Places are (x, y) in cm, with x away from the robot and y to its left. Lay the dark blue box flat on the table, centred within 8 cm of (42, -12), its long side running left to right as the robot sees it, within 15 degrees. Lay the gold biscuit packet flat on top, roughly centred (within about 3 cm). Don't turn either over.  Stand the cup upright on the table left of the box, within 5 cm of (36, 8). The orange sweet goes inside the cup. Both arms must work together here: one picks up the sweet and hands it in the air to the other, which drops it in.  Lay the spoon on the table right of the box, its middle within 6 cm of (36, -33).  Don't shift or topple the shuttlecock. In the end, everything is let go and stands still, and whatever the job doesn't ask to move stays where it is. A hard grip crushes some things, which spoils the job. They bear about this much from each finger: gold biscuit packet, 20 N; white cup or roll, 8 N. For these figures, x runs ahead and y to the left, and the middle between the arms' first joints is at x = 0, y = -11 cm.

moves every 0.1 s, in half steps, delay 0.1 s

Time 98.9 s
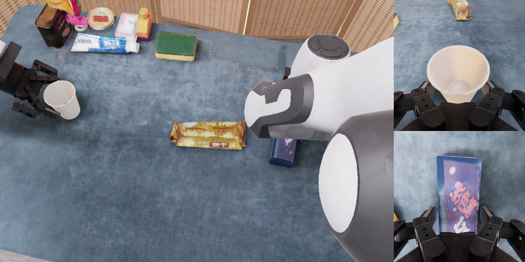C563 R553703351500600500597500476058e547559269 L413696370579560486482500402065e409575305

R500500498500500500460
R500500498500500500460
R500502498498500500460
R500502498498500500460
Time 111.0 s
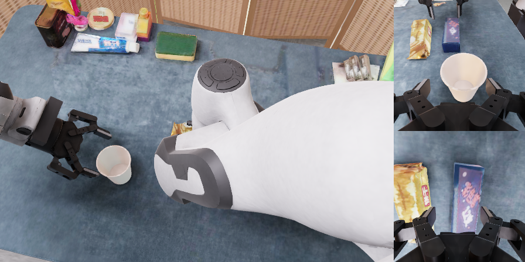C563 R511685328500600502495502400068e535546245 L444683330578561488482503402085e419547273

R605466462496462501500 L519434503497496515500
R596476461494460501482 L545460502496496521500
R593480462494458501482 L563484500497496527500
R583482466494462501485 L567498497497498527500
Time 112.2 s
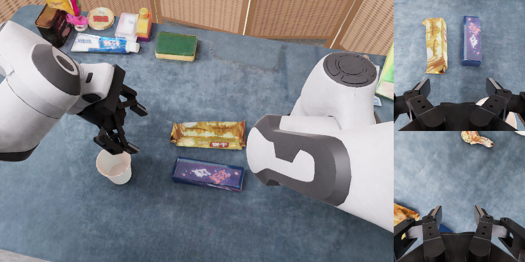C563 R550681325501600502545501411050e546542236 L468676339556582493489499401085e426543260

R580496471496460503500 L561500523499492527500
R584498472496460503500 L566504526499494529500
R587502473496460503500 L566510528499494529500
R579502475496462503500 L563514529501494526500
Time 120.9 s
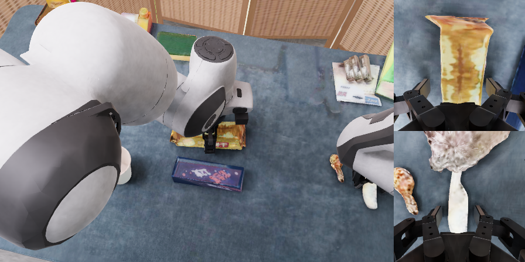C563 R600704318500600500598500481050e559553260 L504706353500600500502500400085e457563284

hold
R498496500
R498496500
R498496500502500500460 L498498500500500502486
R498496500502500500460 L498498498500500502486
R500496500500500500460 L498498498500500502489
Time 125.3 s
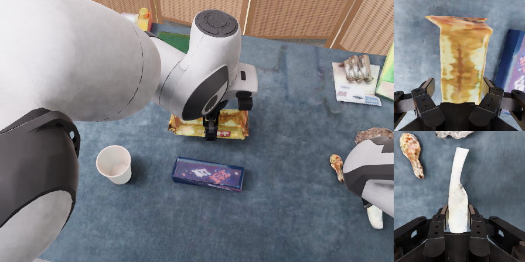C563 R597697305499600501598501481028e557546245 L504690353499600500501500400071e451555277

hold
hold
hold
hold
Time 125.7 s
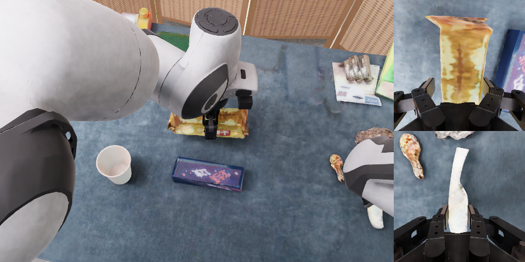C563 R597696306499600501598501480028e556546245 L503689352499600500502500400071e451555276

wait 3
R483504497 L502502487500504498500
R462504495 L501502473500506498500
R433504490 L501502453500510498500
R410504487 L503500440502514498500
R403498484 L504498436502516498500
R399492485 L505498430501516496500
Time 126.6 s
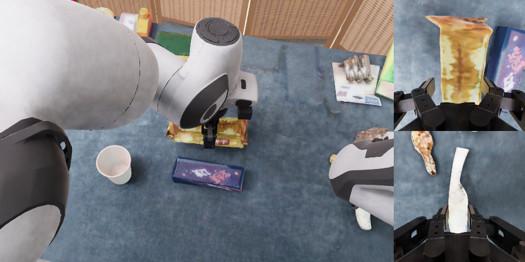C563 R587699305499600497598501481028e554545245 L503690345498600499498499400071e450553273

R399488483506500499490 L506498426503518495500
R399488483508502499490 L504498424503518495500
R420488485508502499490 L503496440503516495500
R426492486510500498490 L502500449503514495500
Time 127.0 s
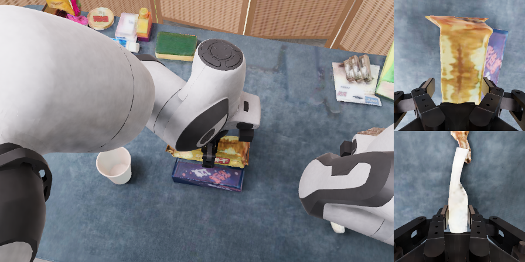C563 R573699303499600496598500480028e551544243 L503691334498600499491499400071e449551269

R435496488510500498490 L502504459503512495500
R439500487508500499490 L503508465503512495500
R445500488508500499490 L506510468503510495500
R453500491508500499490 L507508474501510496500
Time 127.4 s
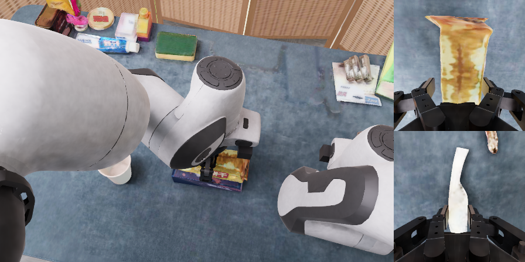C563 R565700302499600497598500481028e549544242 L503692328498600499487499401071e448549267

R468496494508500500490 L507504484501508496500
R479502496508500500490 L507506493503506495500
R485506499508502500490 L508508500503504495500
R487512498508502500490 L508510500503504495500
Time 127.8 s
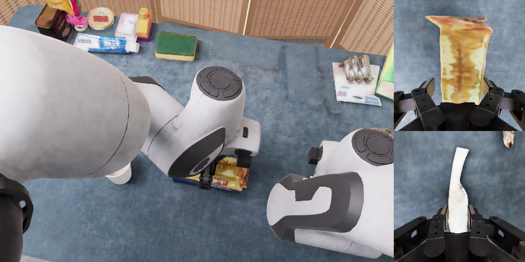C563 R561700301500600497598500481028e548544242 L503693325498600499485499401071e448549266

R487516498506502501490 L509514502501504496500
R489522498 L511516502501504496500
R491524498 L511520502501504496500
R496520499 L513518504501504496500
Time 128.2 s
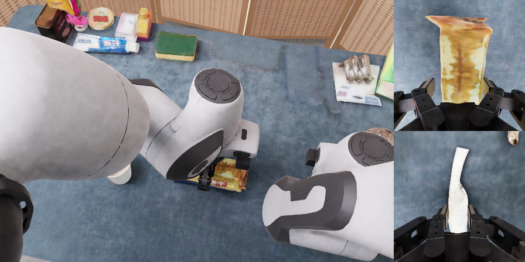C563 R559702301499600498598500479028e548544244 L502694325498600499485499401071e448549266

R498514500506498499490 L513518504501504496500
R500508502506496499490 L513516506501504496500
R500504502506496499490 L513514506501504496500
R500504502506496499490 L513514506501504496500
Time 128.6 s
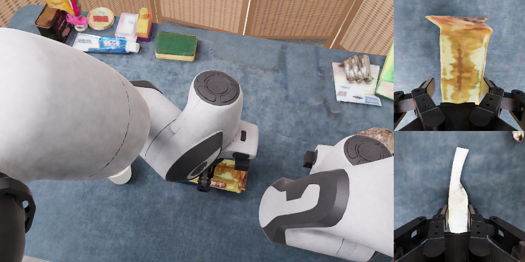C563 R559704300499600498598500479028e547545246 L502694325498600499485499401071e448549266

R500504502506496499490 L513512506501504496500
R500504502506496499490 L513512506501504496500
R500504502506496499490 L513512506501504496500
L513512506501504496500
R500504498 L513512506501504496500
R499502496 L511512506
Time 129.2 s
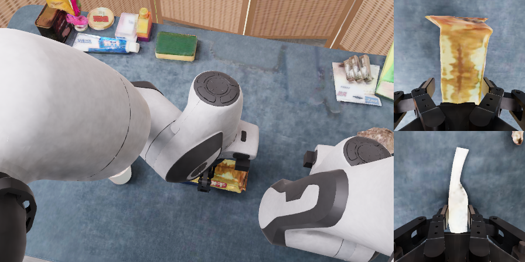C563 R559704301500600500598500480028e547545246 L503695325499600500484500401071e448549267

L507510505
L503506507
L501502508
L501500508
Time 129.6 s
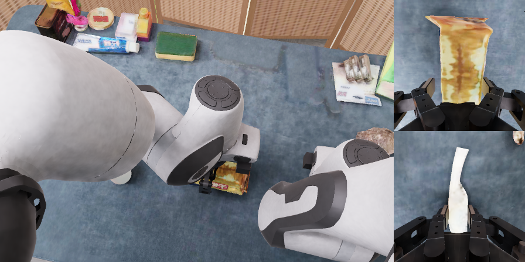C563 R559704301500600500598500481028e547545247 L504696324499600500483500401071e449550267

L503498507
L503498507
L503498507
L503498507
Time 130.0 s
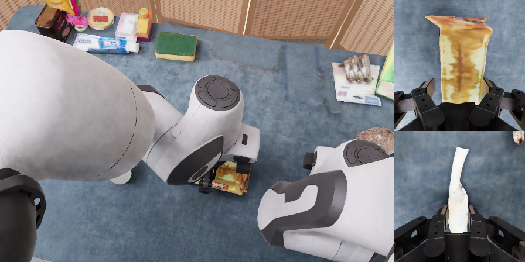C563 R559704301500600500598500481028e547545247 L504696324499600500483500401071e449550267

L503498507
L503498507
L503500506
L503500504
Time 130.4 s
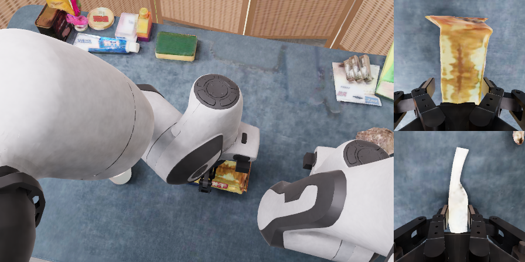C563 R559704301500600500598500481028e547545247 L504696325499600501483500401071e449550268

hold
hold
hold
hold
hold
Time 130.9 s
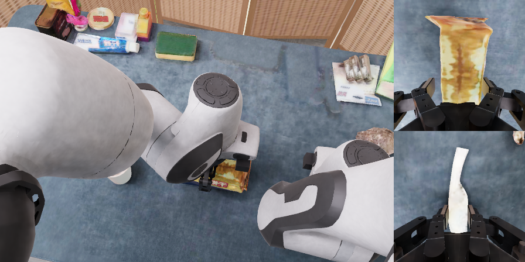C563 R559704301500600500598500481028e547545247 L504696325500600500483500401071e449550268

hold
hold
hold
hold
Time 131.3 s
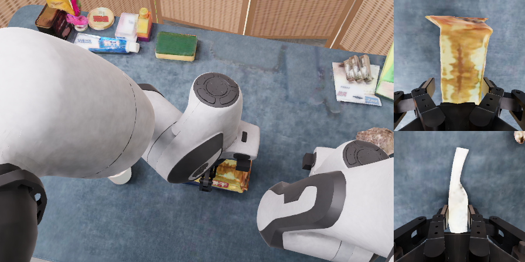C563 R559704300500600500598500481028e547545246 L504696325500600500483500401071e449550268

hold
R502498500500502500522 L500498500500500500514
R502498500500502500522 L500498500500500500514
R502496500500502500522 L500496500500500500511
R502494502500502500514 L498496498
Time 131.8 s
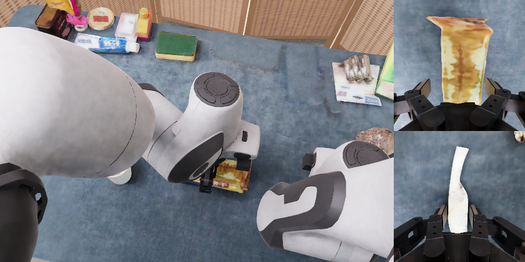C563 R559704300500600500598500481040e547545246 L504696326500600500483500401084e449550268

R503486506500502500505 L497480496
R501476506 L497462496
R503466507 L495432497498498500500
R503456506 L491408496498496500500
